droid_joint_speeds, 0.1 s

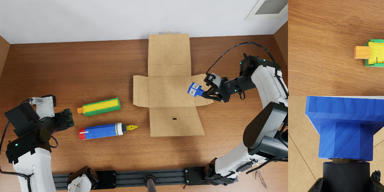R joints -21 110 84 -75 -35 -72, 330 -270 125, 6 58 -81, 75 -56 -35, 25. L joints 29 58 48 -46 11 15, 248 350 171, 56 11 -82, 19 -98 0, 82. Camera 68 20 797, 37 -1 -93, -4 -100 -1

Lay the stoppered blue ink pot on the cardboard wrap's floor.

[0.18, 0.05, 0.07, -0.01, 0.11, -0.80, 0.85, 0.00, 0.00, 0.00, 0.00, 0.00, 0.00, 0.19]
